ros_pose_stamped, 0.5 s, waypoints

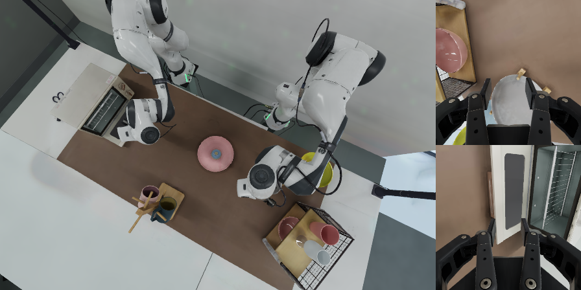R 532 -325 167, -2 -70 -71, -1 -71 70, 40. L 547 433 213, 11 32 -94, -31 -89 -34, 50. Camera 570 216 967, -19 -10 -98, -46 89 0
right_pose: {position: {x: 0.5324, y: -0.3247, z: 0.1674}, orientation: {x: 0.926, y: -0.007, z: -0.008, w: 0.377}}
right_gripper: {position: 0.0398}
left_pose: {position: {x: 0.5467, y: 0.4328, z: 0.2130}, orientation: {x: -0.971, y: 0.164, z: -0.026, w: 0.171}}
left_gripper: {position: 0.0498}

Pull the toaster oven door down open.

right_pose: {position: {x: 0.5319, y: -0.3246, z: 0.1655}, orientation: {x: 0.925, y: -0.005, z: -0.006, w: 0.380}}
left_pose: {position: {x: 0.5467, y: 0.4328, z: 0.2130}, orientation: {x: -0.971, y: 0.163, z: -0.027, w: 0.170}}
left_gripper: {position: 0.0501}
